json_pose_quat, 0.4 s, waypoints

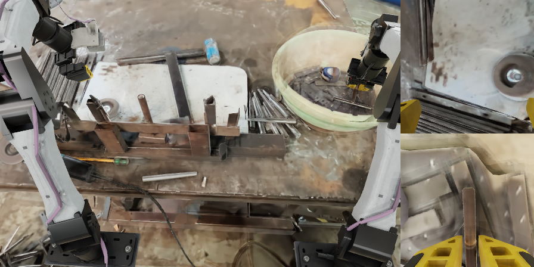R 521 -435 50, 26 -12 -96, -37 -93 2, 14. L 462 374 194, 36 -28 -89, -93 -18 -32, 94. Camera -146 2 712, 57 6 -82, 6 -100 -3
{"right": {"position": [0.521, -0.435, 0.050], "rotation": [0.035, 0.973, -0.183, 0.139], "gripper": 0.014}, "left": {"position": [0.462, 0.374, 0.194], "rotation": [0.013, -0.732, 0.639, -0.234], "gripper": 0.094}}

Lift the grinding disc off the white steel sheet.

{"right": {"position": [0.517, -0.433, 0.045], "rotation": [0.023, 0.974, -0.187, 0.129], "gripper": 0.034}, "left": {"position": [0.426, 0.417, 0.090], "rotation": [-0.052, -0.709, 0.697, -0.087]}}
